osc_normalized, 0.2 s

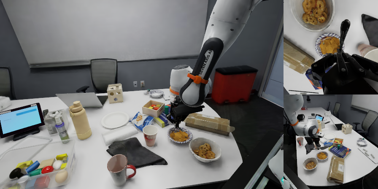R 454 98 126, 5 -4 -100, 36 93 -2, 7. Camera 18 590 630, 77 -48 -42, -56 -83 -7

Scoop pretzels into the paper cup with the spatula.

[0.041, -0.014, 0.000, 0.006, 0.003, 0.062, 0.99]
